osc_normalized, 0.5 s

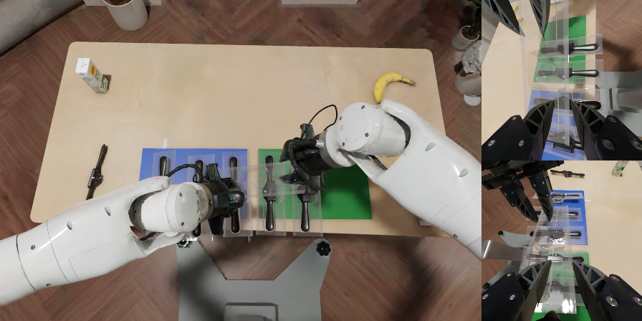R 485 -48 181, -4 48 -88, 100 8 0, 33. L 425 70 139, 27 -39 -88, -96 -14 -23, 27. Camera 293 32 854, 29 3 -96, 7 -100 -1

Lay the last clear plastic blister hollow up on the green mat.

[-0.001, 0.002, -0.001, 0.000, 0.000, 0.000, 0.26, -0.025, 0.054, 0.074, -0.015, 0.001, 0.012, 0.30]
